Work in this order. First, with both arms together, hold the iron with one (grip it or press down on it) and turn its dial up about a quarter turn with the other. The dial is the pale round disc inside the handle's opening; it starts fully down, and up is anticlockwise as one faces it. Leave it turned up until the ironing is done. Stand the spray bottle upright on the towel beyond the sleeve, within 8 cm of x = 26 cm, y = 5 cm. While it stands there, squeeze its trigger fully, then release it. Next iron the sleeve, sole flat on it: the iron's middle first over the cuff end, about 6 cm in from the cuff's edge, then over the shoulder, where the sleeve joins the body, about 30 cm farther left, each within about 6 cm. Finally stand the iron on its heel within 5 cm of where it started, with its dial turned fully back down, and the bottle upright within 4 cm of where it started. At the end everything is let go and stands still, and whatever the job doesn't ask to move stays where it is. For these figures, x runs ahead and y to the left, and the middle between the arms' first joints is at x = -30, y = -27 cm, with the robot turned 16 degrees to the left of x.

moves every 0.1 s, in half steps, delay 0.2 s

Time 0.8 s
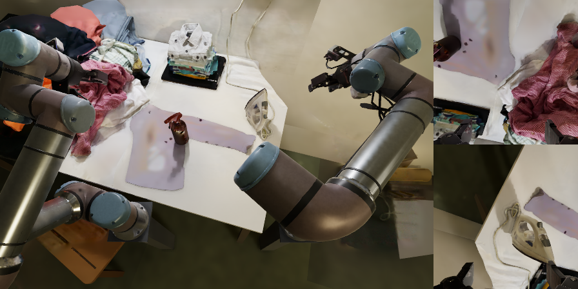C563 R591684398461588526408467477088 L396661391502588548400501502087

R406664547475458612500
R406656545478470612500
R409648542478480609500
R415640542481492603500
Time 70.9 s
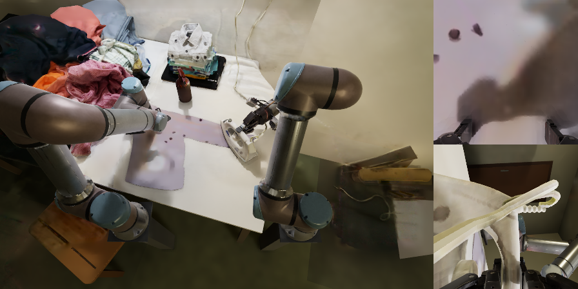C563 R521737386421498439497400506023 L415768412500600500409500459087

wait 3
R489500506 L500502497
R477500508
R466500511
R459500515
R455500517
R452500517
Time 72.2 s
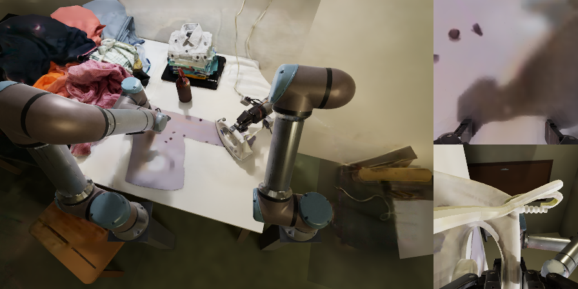C563 R513738388421498439498400506023 L415768412500600501409500459087

R453500515
R452500517
R452500517
R452500517
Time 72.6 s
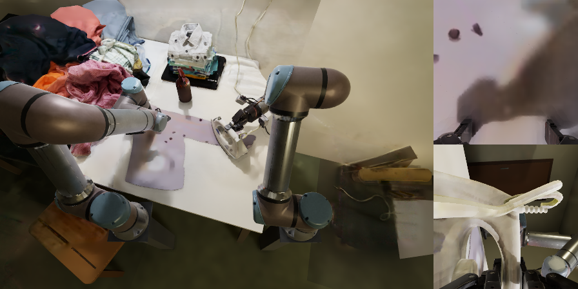C563 R508738390421498439497400506023 L415768412500600501409500459087

R452500517
R455500517
R455500517
R455500517
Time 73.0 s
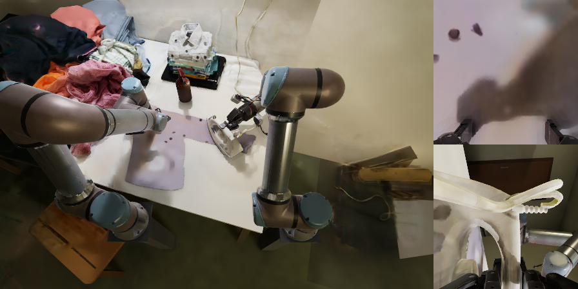C563 R502738392421498439497400506023 L415768412500600501409500459087

R453500515
R452500517
R452500517
R452500517
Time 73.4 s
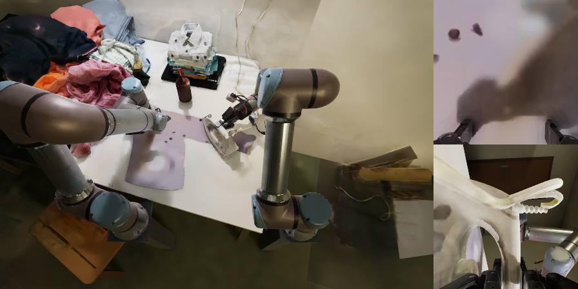C563 R497738393421498439497400506023 L415768412500600501409500459087

R452500517
R455500517
R455500517
R453500515
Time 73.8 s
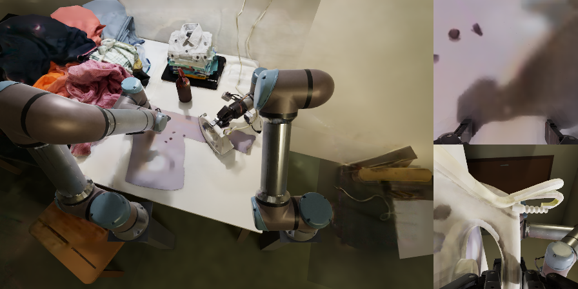C563 R492738395421498439497400506023 L415768412500600501409500459087

R453500515
R452500517
R452500517
R452500517
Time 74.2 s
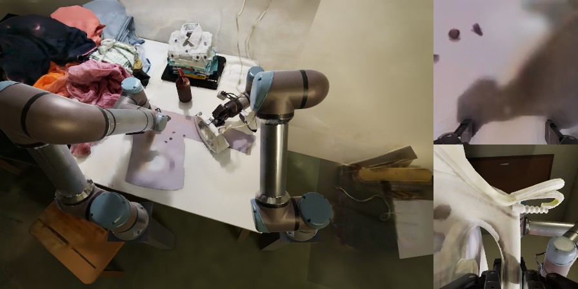C563 R486738397421498439497400506023 L415768412500600501409500459087

R450500515
R453500515
R453500515
R453500515
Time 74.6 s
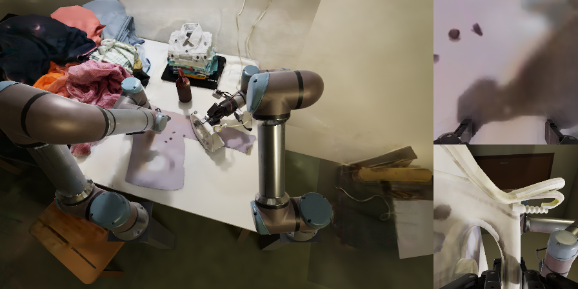C563 R481738398421498439497400506023 L415768412500600501409500459087

R453500515
R452500517
R452500517
R452500517
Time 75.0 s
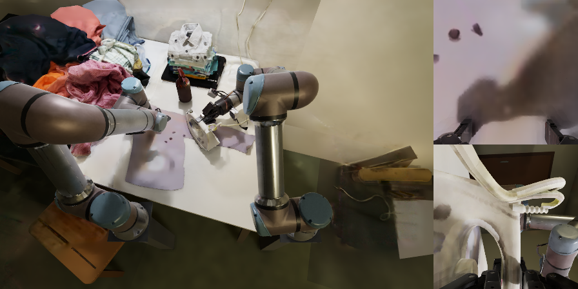C563 R475738400421498439497400506023 L415768412500600501409500459087

R452500517
R455500514
R457500514
R460500514
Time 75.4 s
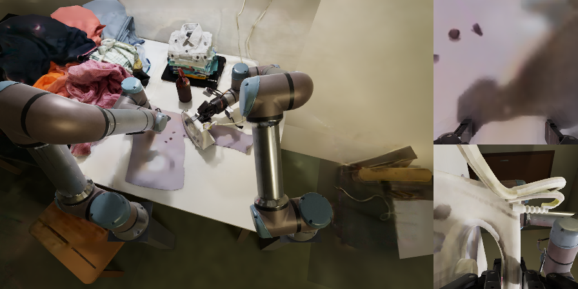C563 R470738402421498439497400506023 L415768412500600501409500459087

R463500514
R466500511
R469500511
R472500508
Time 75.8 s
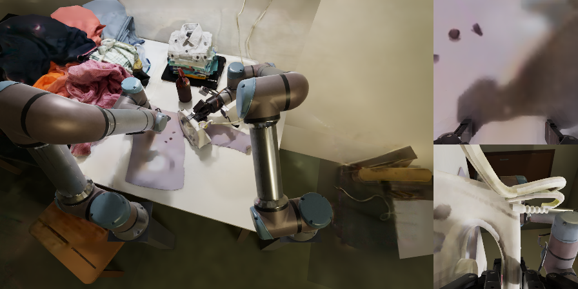C563 R465738403421498439497400506023 L415768412500600501409500459087

R474500508
R477500508
R479500507
R482500507
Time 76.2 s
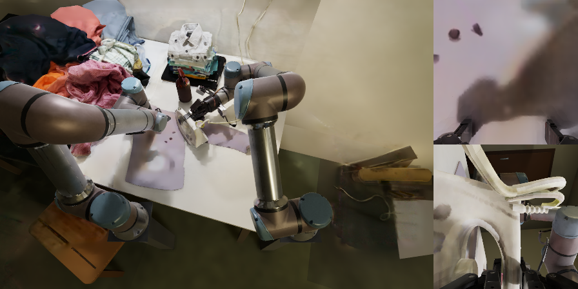C563 R462738404421498439497400506023 L415768412500600501409500459087

R482500507
R483500506
R486500506
R486500506
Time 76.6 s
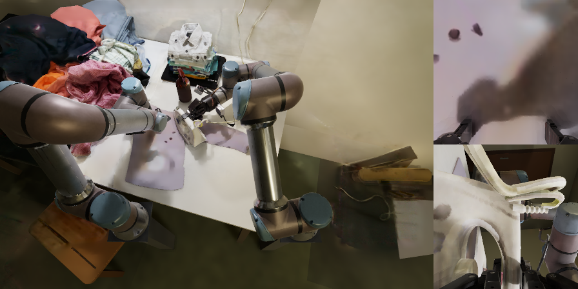C563 R460738405421498439497400506023 L415768412500600501409500459087

R487500504
R487500504
R490500504
R490500504
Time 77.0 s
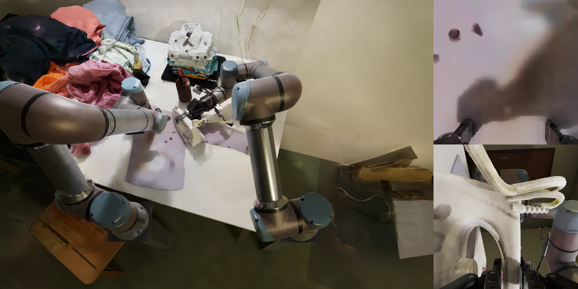C563 R458738405421498439497400506023 L415768412500600501409500459087

R490500504
R490500504
R490500504
R490500504
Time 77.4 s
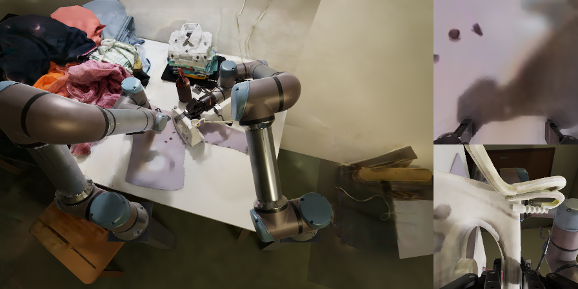C563 R457738406421498439497400506023 L415768412500600501409500459087

R490500504
R490500504
R491500503
R493500501
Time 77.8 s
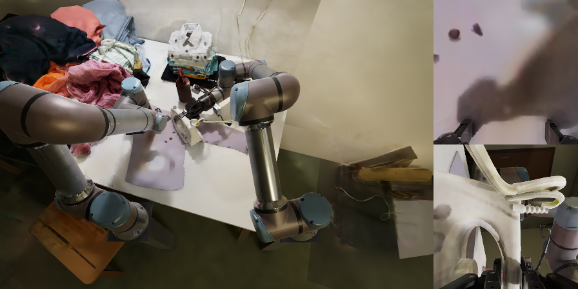C563 R456738406421498439497400506023 L415768412500600501409500459087

R494498503
R496498501
hold
hold
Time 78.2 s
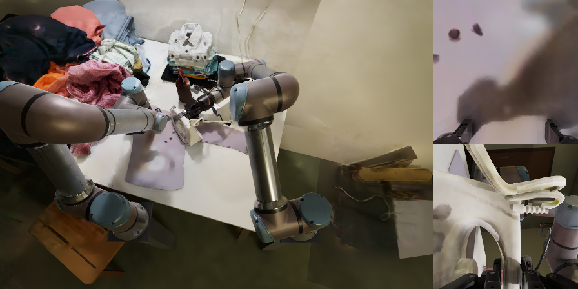C563 R455738406421498439497400506023 L415768412500600501409500459087

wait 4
R503486500
R503470500
R524436485
R545402469
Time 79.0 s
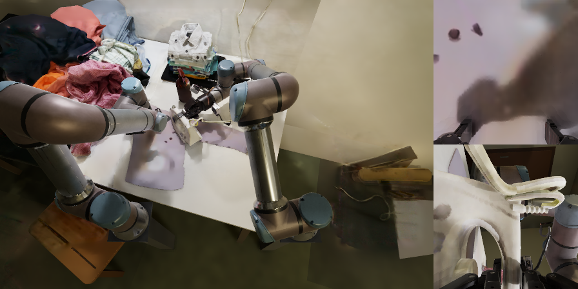C563 R455738406421498439497400506023 L415768412500600501409500459087

R574382450
R595374434
R609372423
R588402438
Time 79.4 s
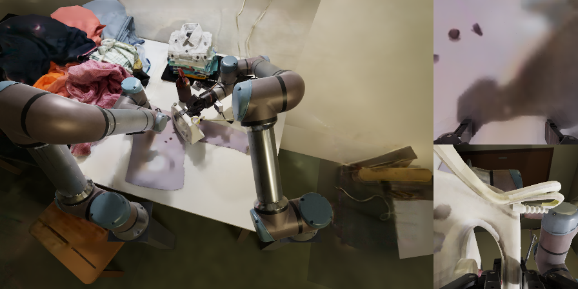C563 R460728404421498439498400506023 L415768412500600501409500459087

R591402436
R565430452
R545452466
R527470479
